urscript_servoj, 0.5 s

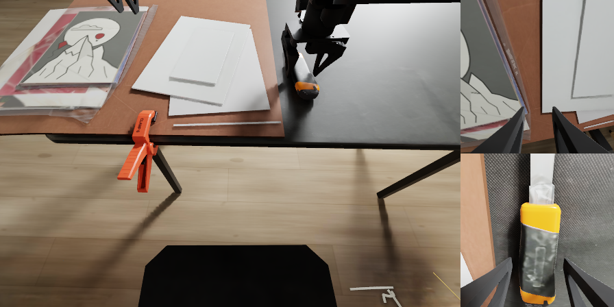R joints -95 27 105 -91 -113 -55 69, 601 -137 20, -2 0 -100, 9 -100 0, 59. L joints 108 -32 -114 72 115 19 -80, 666 221 119, -2 -5 -100, -26 -96 6, 31. Torso joints 200. Base. Camera 218 24 317, 51 0 -86, 0 -100 0
servoj([-1.6533, 0.4779, 1.8252, -1.5803, -1.9731, -0.9630, 1.1971]) # right
rq_move(103) # right
servoj([1.8837, -0.5629, -1.9888, 1.2506, 2.0121, 0.3324, -1.4046]) # left
rq_move(176) # left
set_torso([0.200])
set_base([0.000, 0.000, 0.0000])

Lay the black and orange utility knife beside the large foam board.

servoj([-1.8660, 0.5918, 1.8365, -1.6759, -1.9752, -0.9385, 1.3540]) # right
rq_move(101) # right
rq_move(178) # left
set_base([0.000, 0.000, 0.0015])
